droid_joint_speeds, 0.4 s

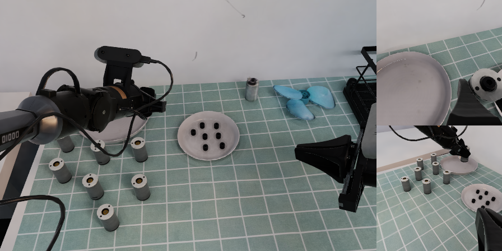R joints 4 82 -30 -79 -54 46, 296 -120 192, 49 81 -33, 86 -52 -1, 0. L joints -15 109 -71 2 3 -2, 505 145 127, 76 -23 -61, -30 -95 -1, 30. Camera 18 36 566, 67 3 -74, -1 -100 -5

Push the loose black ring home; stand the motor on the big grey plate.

[0.01, 0.01, 0.00, 0.00, 0.00, -0.01, 1.00, 0.33, 0.55, -0.83, -0.10, 0.32, 0.08, 0.86]
